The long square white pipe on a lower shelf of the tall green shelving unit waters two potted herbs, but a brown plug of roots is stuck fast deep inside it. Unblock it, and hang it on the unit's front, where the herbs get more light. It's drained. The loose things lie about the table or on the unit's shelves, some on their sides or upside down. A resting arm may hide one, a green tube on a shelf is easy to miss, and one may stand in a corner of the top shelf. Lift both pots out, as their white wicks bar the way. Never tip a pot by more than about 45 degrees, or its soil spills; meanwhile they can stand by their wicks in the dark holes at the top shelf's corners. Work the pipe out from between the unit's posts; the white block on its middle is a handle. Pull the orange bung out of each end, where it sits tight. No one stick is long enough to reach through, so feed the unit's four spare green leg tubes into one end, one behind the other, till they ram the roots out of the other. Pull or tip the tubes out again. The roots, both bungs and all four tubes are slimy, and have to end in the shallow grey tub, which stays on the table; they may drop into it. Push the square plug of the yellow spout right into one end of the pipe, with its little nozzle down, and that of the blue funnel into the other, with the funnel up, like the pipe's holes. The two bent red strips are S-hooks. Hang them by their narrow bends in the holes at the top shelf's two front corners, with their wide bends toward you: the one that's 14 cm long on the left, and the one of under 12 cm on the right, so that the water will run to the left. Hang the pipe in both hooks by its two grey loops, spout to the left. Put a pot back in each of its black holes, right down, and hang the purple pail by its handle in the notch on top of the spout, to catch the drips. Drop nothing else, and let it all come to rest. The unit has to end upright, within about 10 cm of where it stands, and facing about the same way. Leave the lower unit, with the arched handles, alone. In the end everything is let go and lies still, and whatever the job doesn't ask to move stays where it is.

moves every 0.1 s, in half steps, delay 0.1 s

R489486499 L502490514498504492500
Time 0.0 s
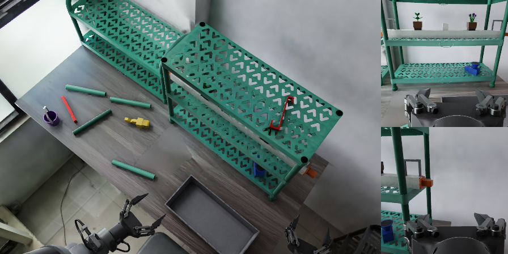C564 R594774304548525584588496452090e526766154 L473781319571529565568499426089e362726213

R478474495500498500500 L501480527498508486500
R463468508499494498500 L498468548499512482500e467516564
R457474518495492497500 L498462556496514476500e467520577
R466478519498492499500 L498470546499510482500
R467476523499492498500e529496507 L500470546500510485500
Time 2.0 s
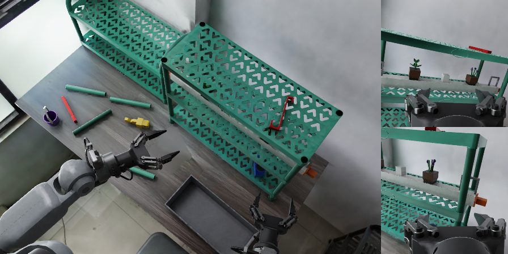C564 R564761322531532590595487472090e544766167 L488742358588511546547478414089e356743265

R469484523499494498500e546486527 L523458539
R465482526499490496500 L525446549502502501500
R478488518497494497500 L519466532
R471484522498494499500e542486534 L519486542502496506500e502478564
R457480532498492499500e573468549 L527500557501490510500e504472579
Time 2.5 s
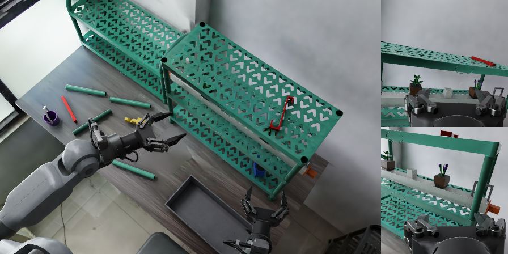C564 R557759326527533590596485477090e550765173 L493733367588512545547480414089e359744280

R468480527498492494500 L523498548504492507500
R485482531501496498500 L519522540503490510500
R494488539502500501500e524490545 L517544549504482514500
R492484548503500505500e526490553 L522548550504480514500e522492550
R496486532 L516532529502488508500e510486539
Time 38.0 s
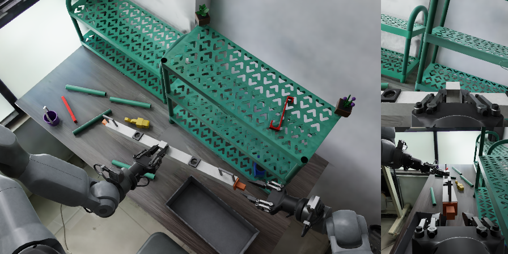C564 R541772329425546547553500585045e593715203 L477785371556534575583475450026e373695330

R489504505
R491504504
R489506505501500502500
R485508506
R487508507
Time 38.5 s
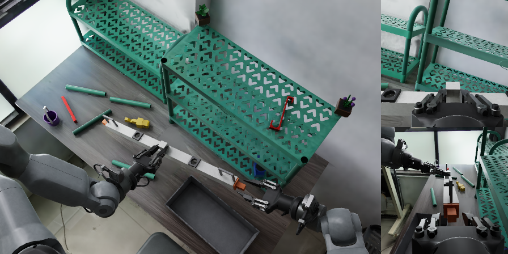C564 R539773330424545547553500585045e593716205 L477785371556534575583475450026e373695330

R493502506500502500460
R497500505500502500460
R498498501500500500467
R500498500500500500485
R500498500500500500485
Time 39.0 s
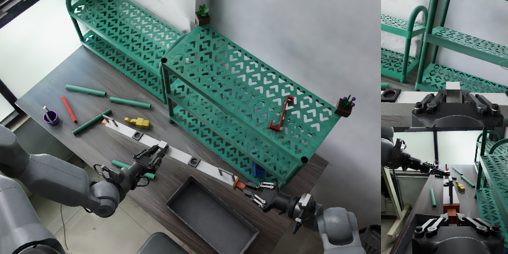C564 R537774331424545547553500585017e593716205 L477785371556534575583475450026e373695330

R500498500500500500485
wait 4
R505498497
R513496493
R527492485
R538490480 L497502503
R541504477501502496490 L493504504
R537518474502504491490 L493504504
R515544471502502485490
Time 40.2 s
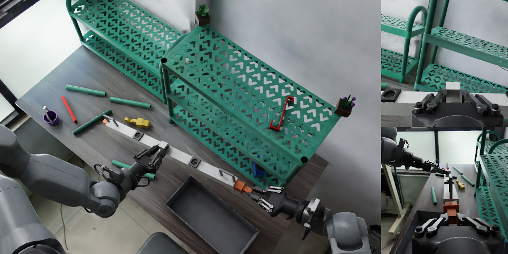C564 R543773327425546547553499585017e593715202 L477785370557534575582475449026e373695331

R497562472503502481490
R487558474502500485490
R483558475502500485490
R484564479504502482490
R477568475504502482490e493522475
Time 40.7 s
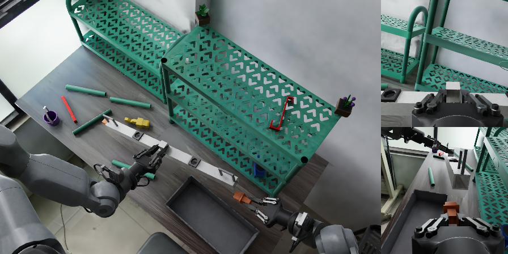C564 R543787322434556550553487584017e593716196 L477785371556534575583475450026e373695330

R482550480503500487490e492520479
R482548480503500489490
R485558483504502484490
R477570475502502483490
R480550480501500487490
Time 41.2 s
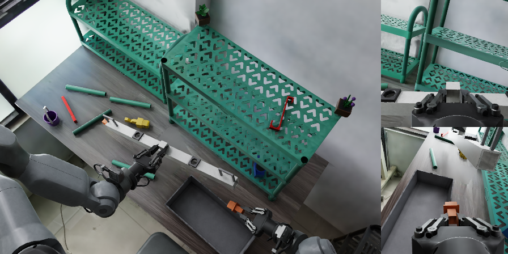C564 R539802317444564553551476583017e592719192 L477785371556534575583475450026e373695330

R483542482501500489490
R491542488503502487490
R485542481501500489490
R486534485502500493490
R489528490501500496490
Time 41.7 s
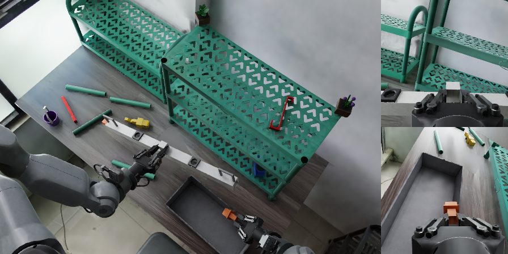C564 R536813314452568555548469582017e591722191 L477785371556534575583475450026e373695330

R492520492501500496490
R493514496501500496490
R490514494
R493516496501500496490
R493516496
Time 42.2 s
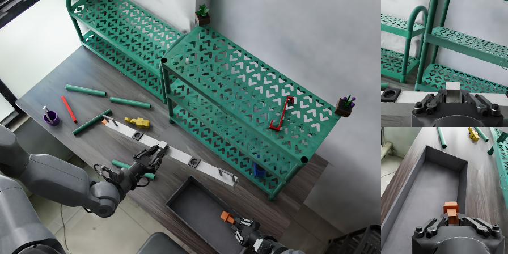C564 R535818312455570555547466581017e591723190 L477785371556534575583475450026e373695330

R488514495501500498490e495514495
R493510498e495514495
R494504500
R497500503
hold
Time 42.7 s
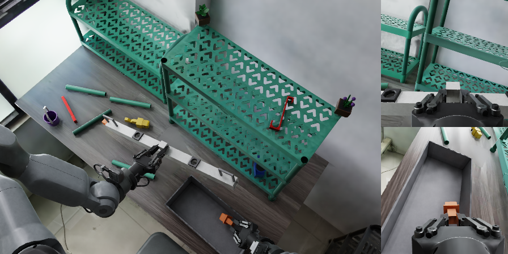C564 R534820311456571555547465581017e590725190 L477785371556534575583475450026e373695331

hold
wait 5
R500500500500500500522 L506502498501500502490
R500500500500500500522 L510502497503502503490
R500500500500500500518 L519504493506504507490
R500500500500500500506 L523510492506502509490
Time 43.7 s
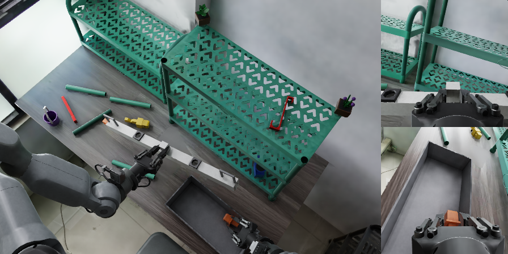C564 R533820312456571556547465581034e590725190 L478786370556534576583477449026e375695332

R505492495 L528512488506502509490
R508482490 L530508490507504511490
R505456486 L531506492506504509490e531516517
R499434490 L530506494506502509490e531518515
R499444496 L519506495506502507490
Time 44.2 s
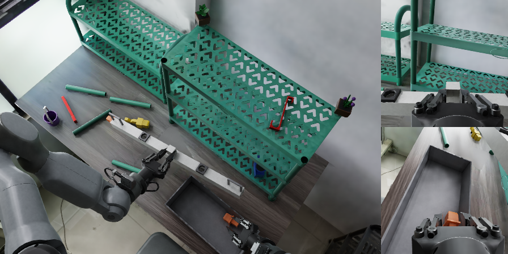C564 R533817310456571555547465581037e590723188 L483789368555535576583487446026e384698337

R488448509499504502521 L519502495505502503490
R474446517496506507521 L518504497503500505490
R462432527498504509515 L523504494506502507490
R474458517 L516500498
R467464523496504509500 L514502496503502503490
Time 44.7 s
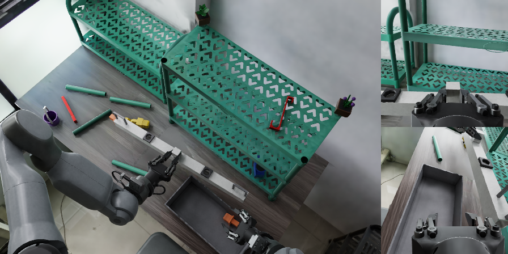C564 R529802313456570556551469580057e592720188 L488791366553535577583495445026e391700341

R461464531491508515500 L515502496503502505490
R450450544494506516500 L521502492503502505490
R465464530495504512500e494518531 L515500496503502503490
R463470533495506512500e492520531 L510498485503504503490
R456470536491508515500 L507498473505506503490
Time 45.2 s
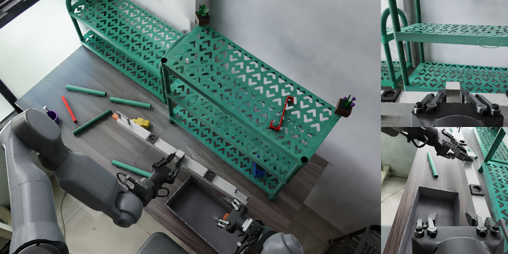C564 R520793321452569554559480578058e591723195 L491792365553535577582500443026e395702342

R445464541492508517500 L508502461502508501490
R465474530495506512500 L504504474
R466490521496504509500 L497498466498508501490
R466504519494504508500 L495494456500510500490
R461504517496504509500e494504533 L494496454499508498490
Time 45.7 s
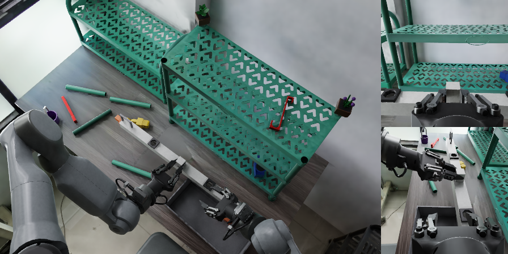C564 R512788327448566554566491575058e589727203 L492792358557534575579502439026e396703342

R467502515498504507500e497496528 L494496462498508499490
R478504510497502503500 L494498469498506501490
R486502508 L497496482
R489504505499500502500 L500496484499502498490
R488508503497502503500e504486515 L500498484499504498490
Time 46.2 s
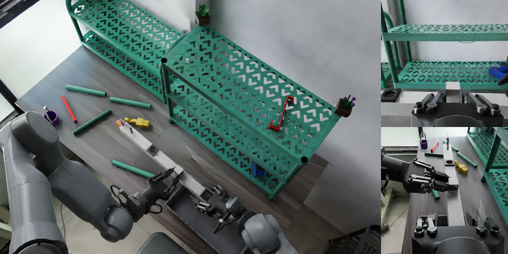C564 R504789331446565554568496573058e588728209 L490791350562534571575501434026e393703341

R486510502e505484517 L497498482
R488508503498500501500 L498498484500502500490
R489508505 L497498482500504500490
R488508503499500502500 L498498484
R492506500e502490508 L497498490
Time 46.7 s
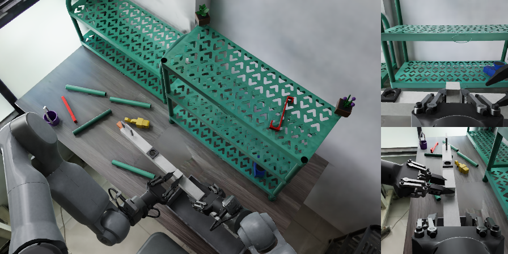C564 R501791332446565553569498572058e587727212 L490790346564534569573500432026e393703341

R498504499e505486505 L501498496
hold
hold
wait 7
R492510508
R482522517
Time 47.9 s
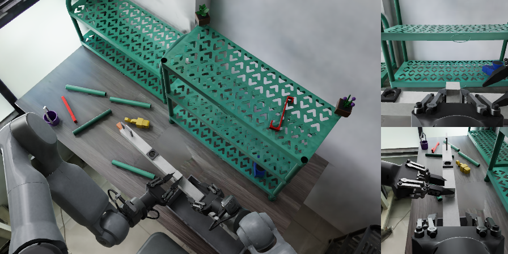C564 R501792333445565553569499572058e587726214 L490790345564534569573500432026e393704341

R470528518
R469528516
R473524515e491500529
R478518512501498502500e495494526
R484514508
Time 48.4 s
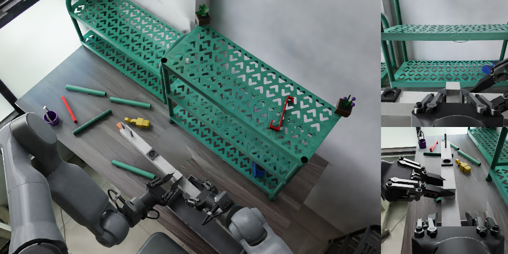C564 R496798337445564553569500572058e585728220 L490790345564534569573500432026e393704341

R489510507
R489508507
R487510506
R487512506e496492518
R485512506e497490519
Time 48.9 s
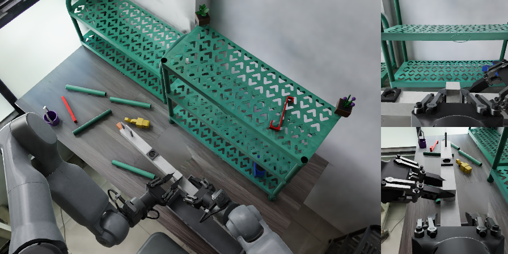C564 R494800339445564553569500572058e584728223 L490790345564534569573500432026e393704341

R491506504
R494500502500498500460
R496500501500500500460
R496500501500500500460
R498500501500500500467
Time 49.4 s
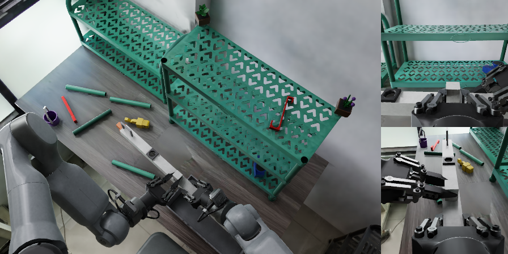C564 R493801340444564553569500573034e583727225 L490790345564534569573500432026e393704341

R498500501500500500467
R498500501500500500467
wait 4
L500500500500500500522
L500500500500500500522
L498500501498500501518
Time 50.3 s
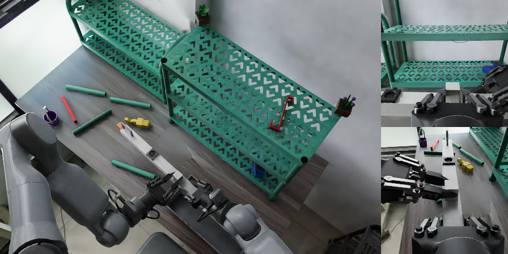C564 R493801340444564552569500573034e583727225 L490790345564534569573500432028e393704341

R496494501 L497502503498500501505
R496494501 L493504504
R496496501 L491506504
R498496501 L493506504
L493506504
L493506504
L484502496
L479498489
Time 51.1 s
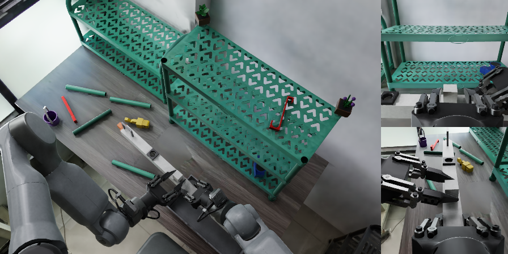C564 R493802340444565552569500573034e583727225 L491790345565534568572499431046e392703341

R507496496500498500490 L465488468499502502500
R513496493500496500490 L453480456499506504500
R515498494 L465488470
R527500487499496498490 L481484484497512505500
R537498476500490500490e520470482 L486472487498524509500e404440441
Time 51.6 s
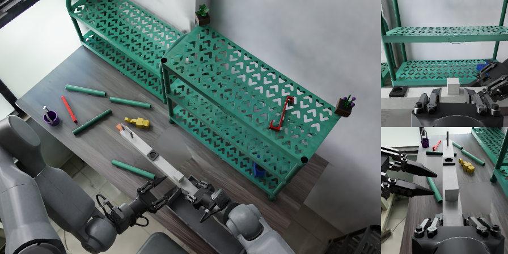C564 R494800338443564551566500575034e584726224 L484786337568535564569501427046e380700333

R551498472499488498490 L483468498499528511500e356450387
R559500474499490496490 L494466502497532511500
R560498476499492498490 L477470514499530511500
R557498473499490498490 L462468522498530507500
R552500476499492498490 L437480535500524508500e450510364
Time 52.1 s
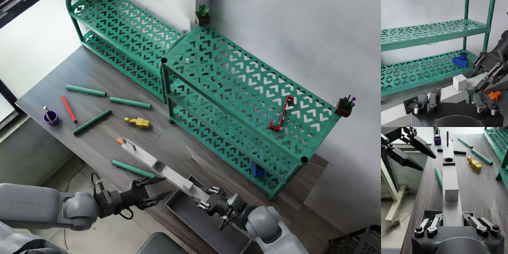C564 R503799331437564544557500582034e589719219 L481779333581545538541503409046e347697298

R545500482499494498490 L423494539503520510500
R541500483499494498490 L419504532500520508500
R528502490 L449504526500508506500
R528502490500498500490e502502485 L448506524500508506500
R529500484500494500490e504500484 L438504514498518507500
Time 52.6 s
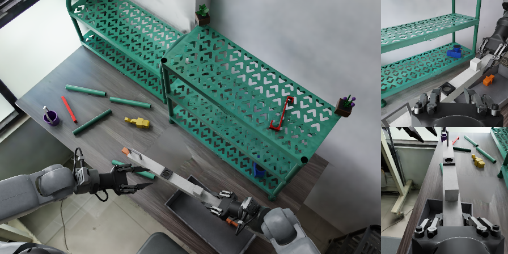C564 R511798326434564539551499586034e591715215 L467777338584550522522505403046e340697278

R537500484498496501490 L419508532500516508500
R528502490 L445504525502510506500
R536500486499496498490 L446510523500516508500
R541498477499490498490 L442512515497528511500
R538500486 L455510524500516508500
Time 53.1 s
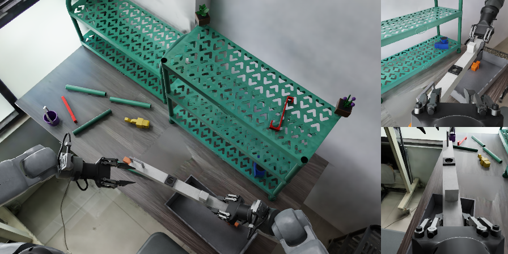C564 R516797322431564534544500590034e592714213 L453778340583555504502504400046e340695277

R540500487499496498490 L475514517500518508500
R538498478500492500490 L486522502498526509500
R538500486498496499490 L490516511500520506500
R534502487498498499490 L490514509498516507500
R526500489500496500490e501502489 L493512506500514506500
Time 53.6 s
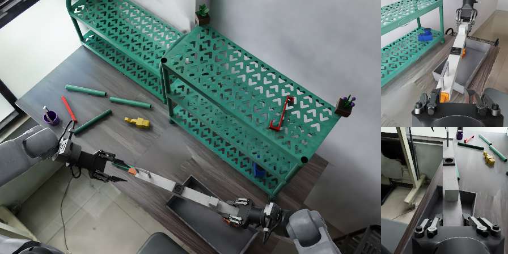C564 R523796317430564530538499592034e593712211 L448782342579560487482503402046e343694288

R526502489 L494510508499512504500
R523500492500498500490 L495510503499510504500
R518502489 L495508505499508504500
R515502496 L497504503
R515500496498500501490 L497504505501506502500
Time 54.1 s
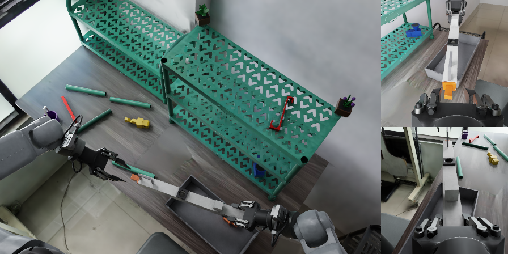C564 R527796315428564527535499594034e593712209 L447784342574563479472501404046e345694295

R517500493 L497506503501508502500
R517500495500498500490 L497508505499508502500
R512500497 L495506505
R510502499 L497502503
R506502500
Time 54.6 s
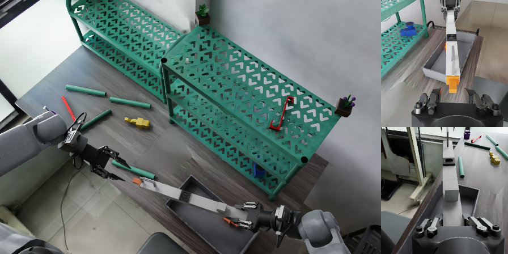C564 R529795314428564526533499594034e593712209 L447785343572565474466500406046e347694299

R504502499
R504502499
R504502499
R504502499
R504502499
R504502501
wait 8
L510512497
L519522493502500499500
L526526489
L526522487
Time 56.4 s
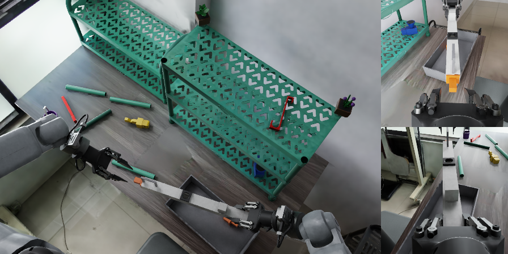C564 R530796314428564526533499594034e593712209 L448787343572565475467501406046e348694300

L522518488
L518514489
L514512492502500499500
L511506495
L511506493
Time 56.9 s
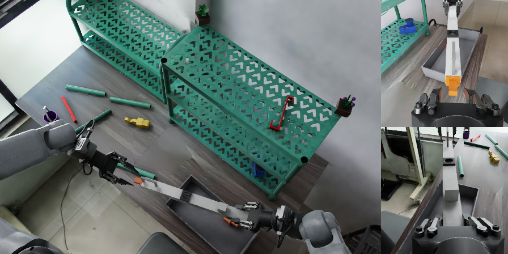C564 R530796314428564526533499594034e593712209 L453792341572565476468501405046e350693304

L513508494
L513508493
L513508493
L509504494500502500460
L505500497500502500460
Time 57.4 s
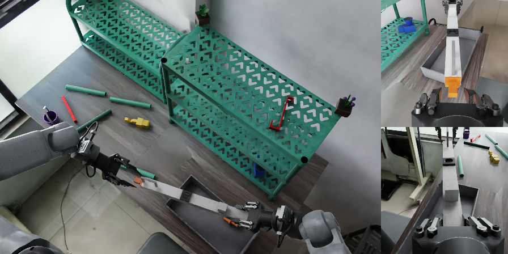C564 R530795314428564526533499594034e593712209 L455794340572565476468501405040e351693306

L504498499499502498466
L504498499499500498484
L503498497500500500484
L503498497500500500484
L503498497
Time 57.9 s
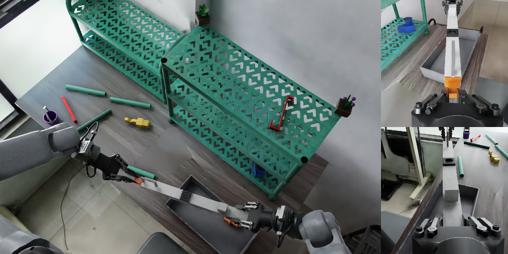C564 R530796313428564526533499594034e593712209 L455794340572565476468501405016e351693306

L504498499
L504498499
L504498499
L504498499
L504498499
L504498499
L503498497
L501498498
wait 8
L492498502
L483498507
L465500516
R504500501 L450504522
R508502500499504498490 L461488523505498505490
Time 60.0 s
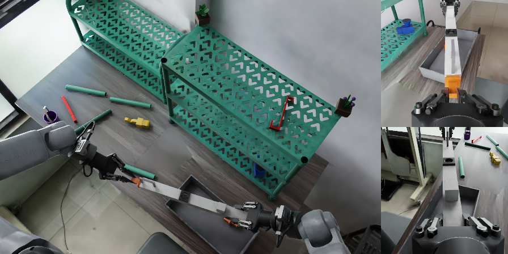C564 R529795313428564525533499595034e593712209 L451793340573564475466501406016e350693304

R509502502500506500490 L480468520508500508490
R510502508498514501490 L515448510512500507490
R509504510499520502490 L537442507515500509490
R507504504501518502490 L542446501514502507490
R513506503499516502490 L552480501514502507490
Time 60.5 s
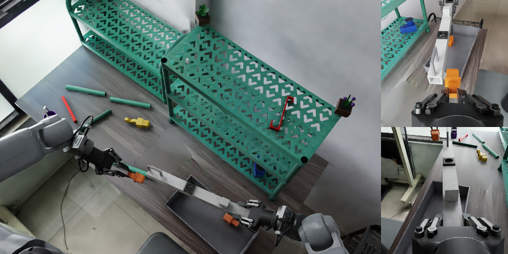C564 R532795317431564533542499591034e594712207 L451785342568570479466505406016e346694298

R518504506499516502490 L560514501512500507490
R520504505498514501490 L559522495508502508490
R519506503498508501490 L550532495506502509490
R522506505501506502490 L553540498508500506490
R526506505501506502490 L555544496508500508490
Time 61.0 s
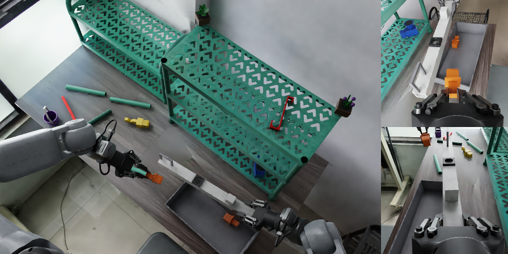C564 R537797320436564542554500584034e594712203 L467787342563576486463514408016e352693308

R519506501 L534532495504500507490
R519504503498504501490 L536532497505502505490
R522504505498506501490 L546542502508500506490
R524506506500506500490 L553544498508500508490
R518504504 L532534502506498507490
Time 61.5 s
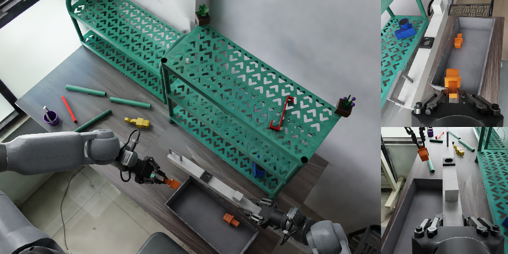C564 R543798322438564545558500581034e594713203 L481795340560580490461518410016e363693322

R519506503499504502490 L529540501506500507490
R522506506499506502490 L536552505508498508490
R525508508500506500490 L542558501508500508490
R514504505 L524542504506500507490
R514504505500502500490 L520544505506500507490e557500535
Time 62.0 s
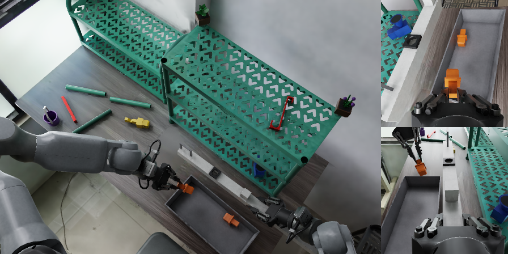C564 R550799324441564548563500578034e594713203 L492805338556583494459521411016e378694334

R514504505499504502490e498512499 L525550508508498508490e566500538
R514502505e497512497 L522546506508500508490
R511504503500502500490 L519538508508500506490
R509506502 L512534507505498505490
R504504499 L504520509
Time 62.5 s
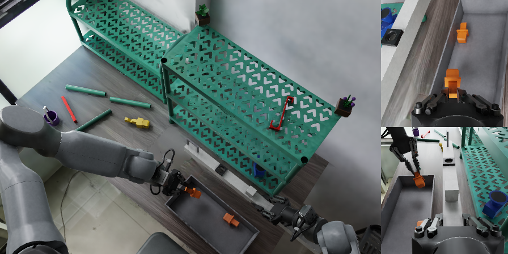C564 R554799326442564550565500576034e593715203 L499815337552585498458524413016e391695341

R501504498499502502490 L504516514e530490513
R499502498 L507518513505498503490e537488515
R502504499 L506516513505500505490
R504502499 L504516514
R499502498 L504516514505498503490
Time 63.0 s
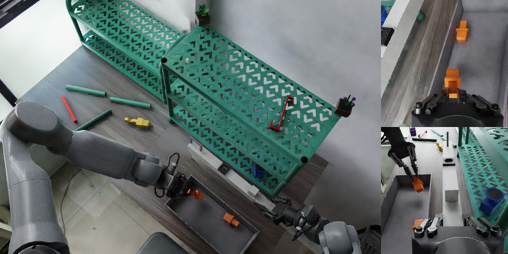C564 R556800326443564551566500575034e593715203 L501818336551586499457524413016e398695344

R500500500500500500490 L505516511
R500500500 L506514509e529494509
L501508512e522490506
R495500497 L496504516
R495500497 L498502515
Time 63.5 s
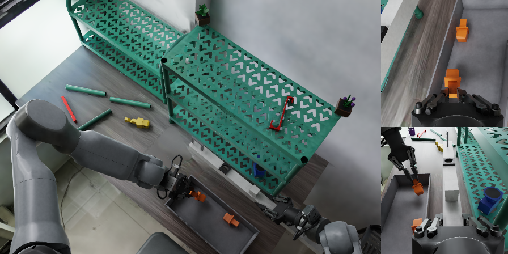C564 R557800326443565551567500574034e593715203 L503821336550586500457525413016e402695345

R495500497 L498502515
R495500497 L498502515
R495500497 L497502513
L499502513
L499502513
L497502513
L497502513
L497502513
L497502513
L497502513
L497502511
L498500507
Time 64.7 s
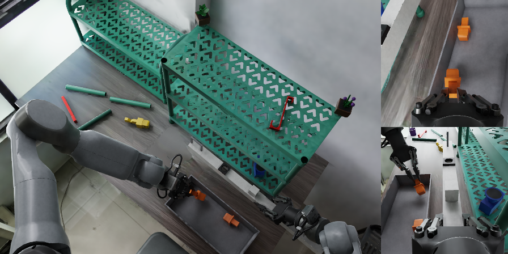C564 R556800326443564551567500575034e593715203 L502821337550586501458525413016e402695345

L499500504
hold
hold
L499500502502500501522
L499500502502500501522
L502500499500502500518
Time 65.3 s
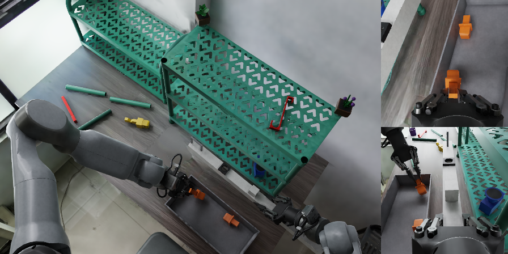C564 R556800326443564551566500575034e593715203 L502821338550587502458526413026e402695345

L501500498500502500505
hold
hold
hold
hold
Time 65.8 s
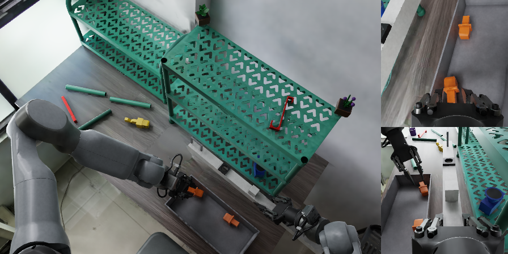C564 R556800326443564551566500575034e593715203 L502821338550587501457526413037e402694345

hold
L494492502
L488484501
L465468509494498502500
L444456515490496503500
L439464527492494500514
L438478525492496500514
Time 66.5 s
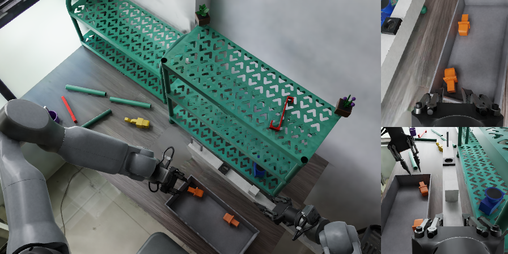C564 R556800326443564551566500575034e593715203 L494814340549587499458522412040e393690342

L435484528490496501509
L461488523494498500500
L459498525
L445500525498498501500
L430504533497496503500
